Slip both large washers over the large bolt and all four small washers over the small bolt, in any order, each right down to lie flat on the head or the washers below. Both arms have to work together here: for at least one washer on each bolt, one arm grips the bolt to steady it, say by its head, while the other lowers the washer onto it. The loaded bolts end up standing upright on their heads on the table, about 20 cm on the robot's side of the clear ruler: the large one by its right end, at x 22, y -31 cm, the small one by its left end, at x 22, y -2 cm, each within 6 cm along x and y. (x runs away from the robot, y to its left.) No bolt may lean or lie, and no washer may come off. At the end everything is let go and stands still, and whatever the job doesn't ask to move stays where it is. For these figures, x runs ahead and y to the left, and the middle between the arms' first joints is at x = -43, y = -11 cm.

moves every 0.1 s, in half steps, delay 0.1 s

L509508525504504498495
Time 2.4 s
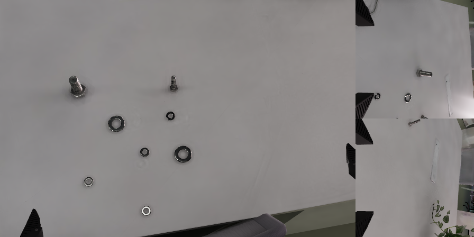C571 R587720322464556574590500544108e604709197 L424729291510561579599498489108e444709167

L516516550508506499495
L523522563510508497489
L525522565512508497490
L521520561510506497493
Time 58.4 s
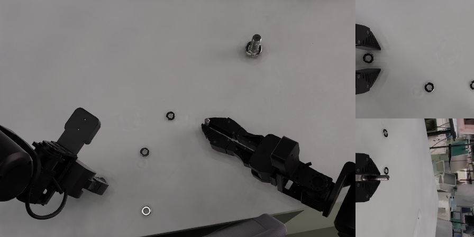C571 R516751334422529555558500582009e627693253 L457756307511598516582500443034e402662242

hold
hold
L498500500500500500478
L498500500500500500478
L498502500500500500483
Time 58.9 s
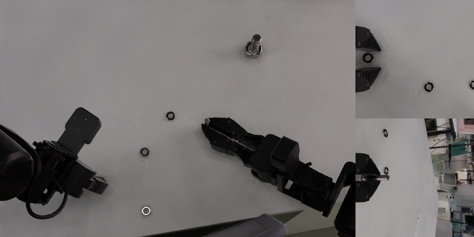C571 R516751334422529555558500582009e627693253 L457756307511598516582500443019e402662242

L498500500500500500493
L498500500500500500494
L498500500500500500494
L498500500500500500494
L517482508500500500504
L537464514
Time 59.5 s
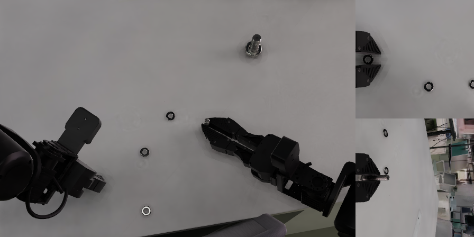C571 R516751334422529555558500582009e627693253 L458756307511598514582499443018e403661243

L559458529506502497500
L562466535508502497500
L567474530507502495500
L569474532507502495500
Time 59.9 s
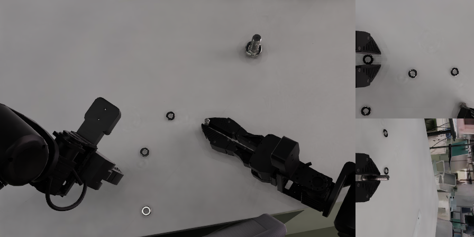C571 R516751334422529555557500582009e627693253 L470750311513598517581500442018e407661249

L567476532509502495500
L569476532509502493500
L569478532507502493500
L571478532507502495500
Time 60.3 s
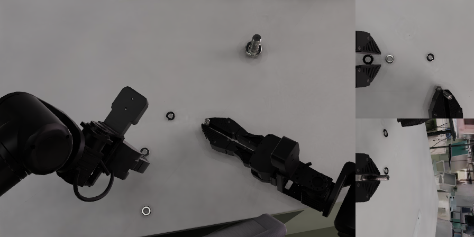C571 R516751334422529555557500582009e627693253 L483746317517596522580499441018e413662255

L569476530509500495500
L569476530509500495500
L569478530507502495500
L565478528507502495500
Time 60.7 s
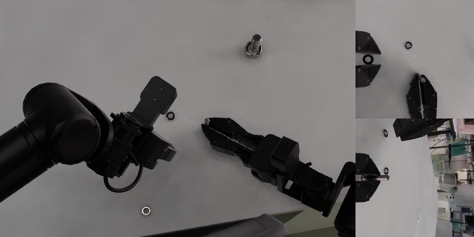C571 R516751334422529555557500582009e627693253 L497743322520595526580500439018e419663260

L540482523507500495500
L534486518504500496500
L534488516504500496500
L537486514
